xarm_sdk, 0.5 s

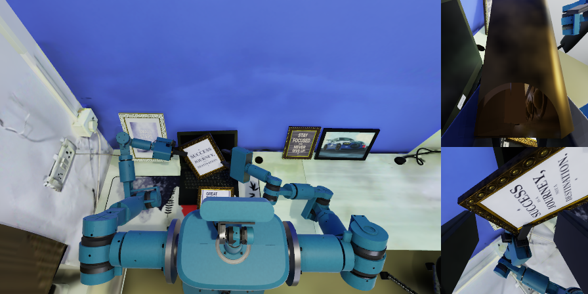R 447 19 346, 60 65 -46, -64 5 -77, 54. L 508 222 273, -3 -96 -29, -89 -10 44, 15. Camera -108 33 1328, 53 1 -85, 2 -100 1
right.set_servo_cartesian([447.0, 19.4, 346.2, -120.7, 26.6, -57.7])
right.set_gripper_position(635)
left.set_servo_cartesian([508.0, 222.0, 273.2, 122.9, -58.3, -30.6])
left.set_gripper_position(176)

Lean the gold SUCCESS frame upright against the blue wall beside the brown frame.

right.set_servo_cartesian([426.4, 30.8, 374.0, -153.0, 37.8, -78.7])
right.set_gripper_position(636)
left.set_servo_cartesian([477.4, 209.8, 267.1, 197.5, -59.2, -108.1])
left.set_gripper_position(0)
